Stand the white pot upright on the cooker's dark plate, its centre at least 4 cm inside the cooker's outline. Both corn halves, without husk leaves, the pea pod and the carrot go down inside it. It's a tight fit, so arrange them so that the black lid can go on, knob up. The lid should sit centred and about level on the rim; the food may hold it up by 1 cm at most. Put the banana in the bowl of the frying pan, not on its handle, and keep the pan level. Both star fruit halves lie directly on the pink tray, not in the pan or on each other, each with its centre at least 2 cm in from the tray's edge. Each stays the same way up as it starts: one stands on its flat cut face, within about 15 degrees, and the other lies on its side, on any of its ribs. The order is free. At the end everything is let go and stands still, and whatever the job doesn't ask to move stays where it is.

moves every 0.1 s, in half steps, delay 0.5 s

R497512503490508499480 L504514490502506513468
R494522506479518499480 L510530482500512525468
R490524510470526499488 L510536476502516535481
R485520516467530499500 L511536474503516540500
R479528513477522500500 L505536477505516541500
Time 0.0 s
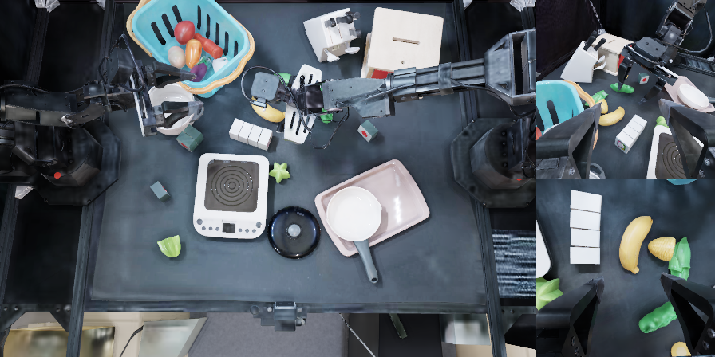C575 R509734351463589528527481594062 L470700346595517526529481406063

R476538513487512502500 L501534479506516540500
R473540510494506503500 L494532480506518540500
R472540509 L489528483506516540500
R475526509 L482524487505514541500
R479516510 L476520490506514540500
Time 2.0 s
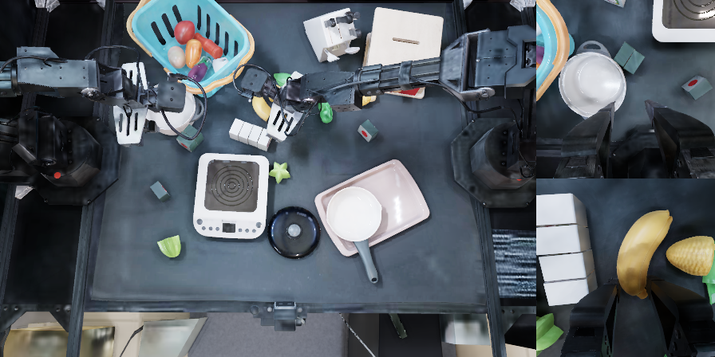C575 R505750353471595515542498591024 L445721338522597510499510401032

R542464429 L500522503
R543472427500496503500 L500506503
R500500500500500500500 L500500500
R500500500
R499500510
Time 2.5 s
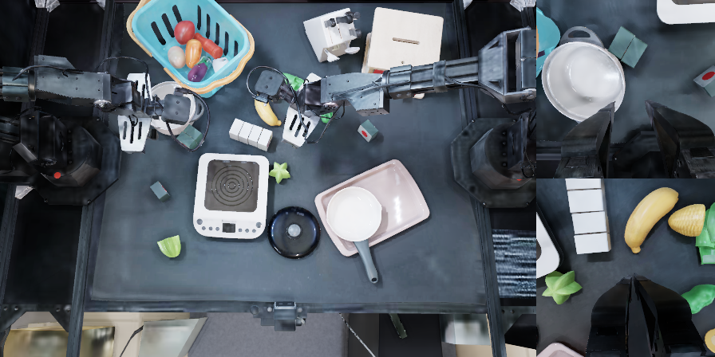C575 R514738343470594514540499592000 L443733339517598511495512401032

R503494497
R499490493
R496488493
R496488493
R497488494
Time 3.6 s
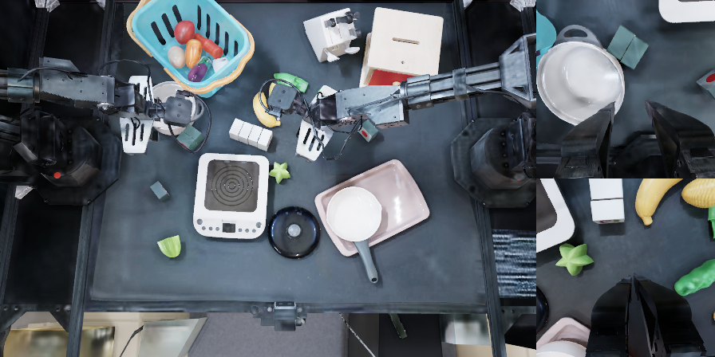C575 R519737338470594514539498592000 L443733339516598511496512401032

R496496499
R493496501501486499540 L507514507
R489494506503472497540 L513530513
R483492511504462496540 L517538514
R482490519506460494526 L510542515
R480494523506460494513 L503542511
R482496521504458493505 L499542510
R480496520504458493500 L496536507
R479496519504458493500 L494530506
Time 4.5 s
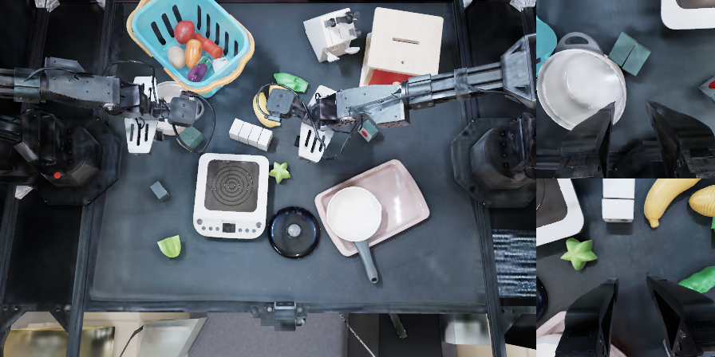C575 R517736337470595511524496597043 L446736340517598511496512401032

R479496519504458493500 L493522504
R480498520504458493500 L492516503
R480496520503460494500 L490512502499500501468
R480496520504460493500 L490508502499498501468
R480494520504458493500 L489506503499498501482
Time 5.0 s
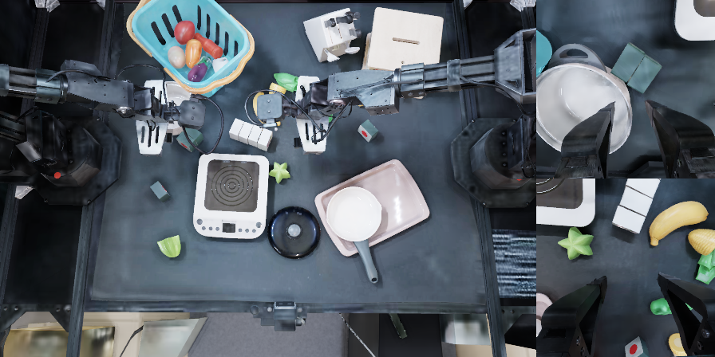C575 R515734339471596507493491599056 L448743341517598511496512401032

R480494517504458493500 L489506503
R480494520503458494500 L489506503
R480494520503458494500 L490506502
R482492521503460494500 L490506502
R483494520504458493500 L490506502
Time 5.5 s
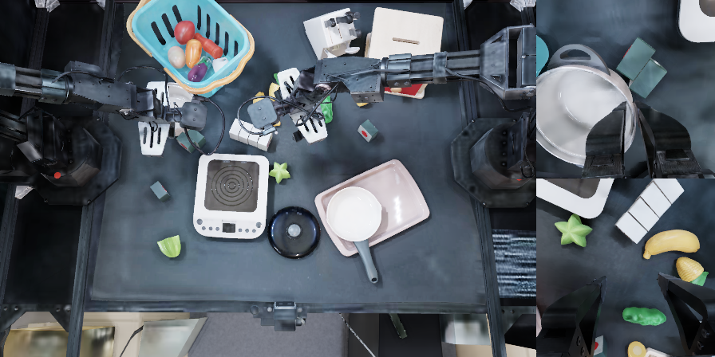C575 R511732342475597502458488590056 L449745342517598511496512401005

R483494520504458493500 L473486502
R480494520504458493500 L458464503
R482494521504458493500 L446450495
R483494520504458493500 L443446486
R483494520503458494500 L445454468500506500497
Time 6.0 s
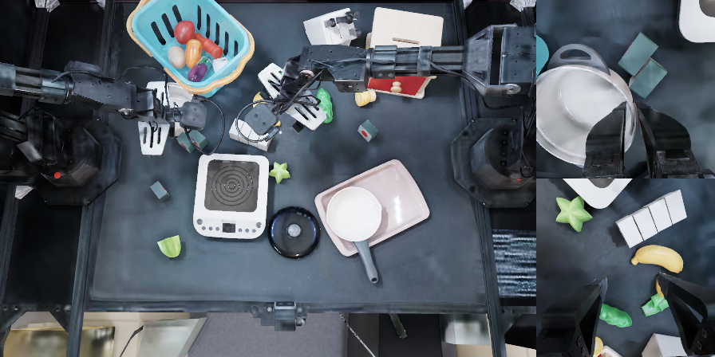C575 R508731345480598498429487570056 L449745342517598511496512401005

R482492521503458494500 L450462451499516501497
R485494521504458493500 L457472435499520501497
R485494521506458494500 L463478430500520503497
R486496520506456494500 L475482428500522503497
R487496518504456493500 L485482429501522501497
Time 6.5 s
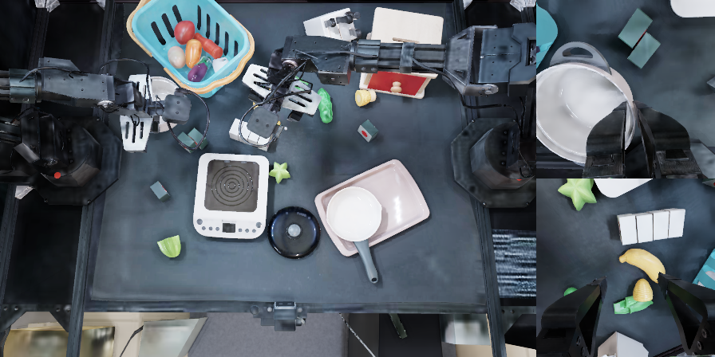C575 R504729348486599497409489540056 L441735341518598511496512401004

R489500517504456493500 L511480435501524501497
R489498517504458493500 L529480439501530499497
R490500516506458494500 L546486447500536500497
R492502517506456494500 L558490453500540500497
R487520518503470494500 L566492458500540500497
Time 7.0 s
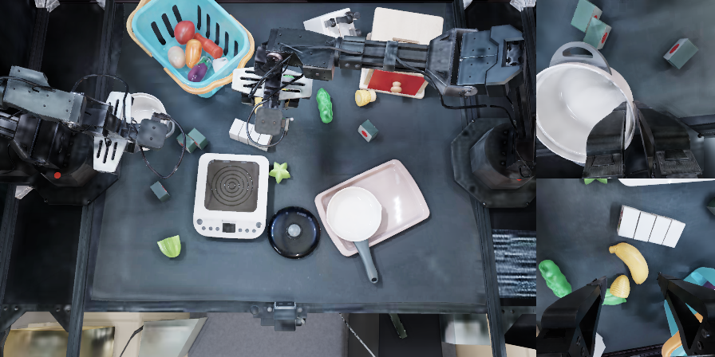C575 R501728350492600498400492506056 L434729326518598508483511402004

R485538519501484496500 L570492463501538499497
R489534514 L573494465499534499497
R493514513 L577494467499532499497
R496502510 L579494471499532499497
R497500509 L576494474499530499497
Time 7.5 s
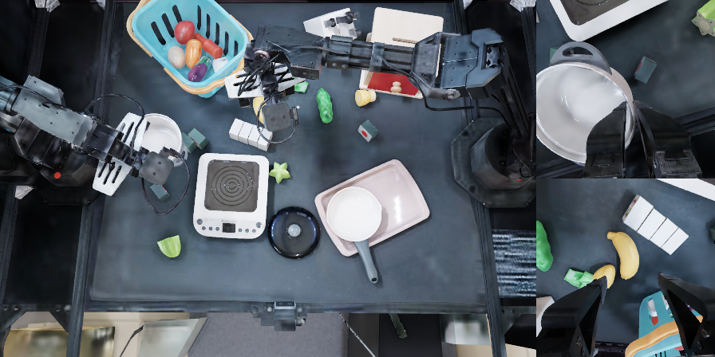C575 R499729353497600501404498471056 L443725313519598503455511411004

R500500508 L552494484497518497497
R500500508 L547496487497518497497
R501500507 L544498487497520497497
R500500508 L545498488499520496497
R500500508 L534496491499514496497
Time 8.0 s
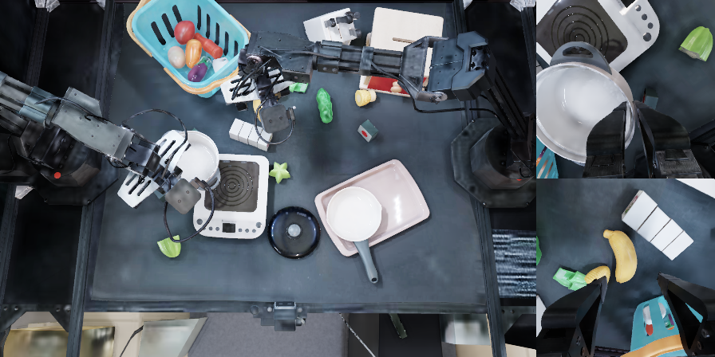C575 R497733354499600501405499468056 L459725306518598498432511427004

R500500508 L524504496499506499497
R500500508 L518508498
R501500507 L514510500497500497497
R500500506 L514508500
R500498506 L511508500
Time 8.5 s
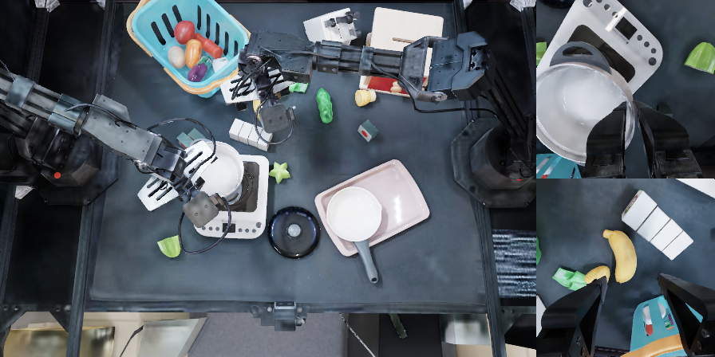C575 R497733354499600501405499468056 L467726302518598495422511438004

L509510503
L509510503500502497497
L504508504
L501502504
L499500504
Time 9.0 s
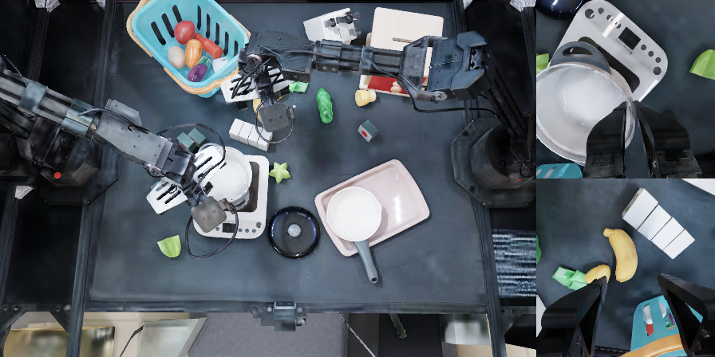C575 R497733355499600501405499468056 L470728301519598494422511439004

L497498506
L497498506
L497498506
L497498506
L497498506
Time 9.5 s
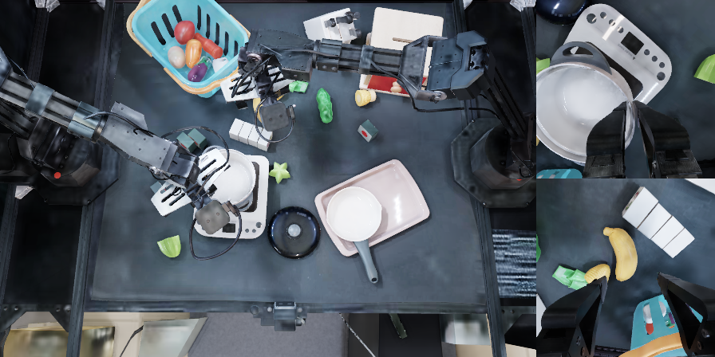C575 R497733355498600501405499468056 L471730301519598494421512439004

L497498506
L497496503
L497498503
L500496503
L500496503
L499496501
L500496503
L499496501
L499496501
L499496501
L500494503
L500496503
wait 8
R506522503 L501510501
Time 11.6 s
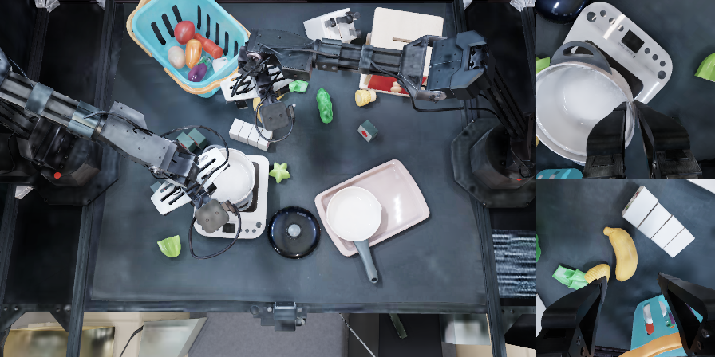C575 R497733355499600501405499468056 L471730301519598494421512440004

R513546510 L506518500
R517562511 L507528501
R516562513 L506532500
R513560510 L503526503
R510560504 L500520500
R508548500 L500514500500500503522
R507538499 L497510500500500503522
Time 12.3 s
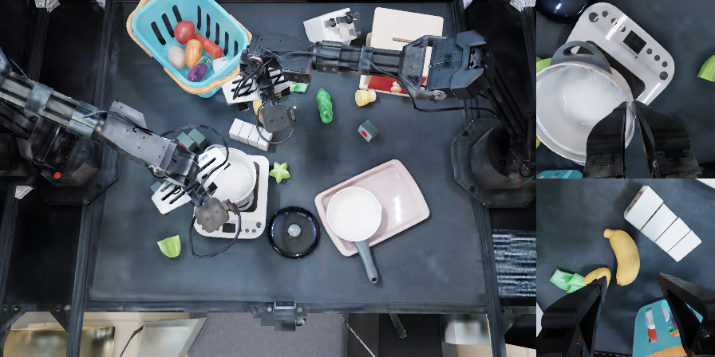C575 R498737356498600501405499468056 L472731302521598493421513440004

R507526499 L497508500500500503516
R507518499 L499508501
R507512499500500497460 L490484502
R507508499500500497460 L484460502
R507508499500498497460 L473444496494502500538
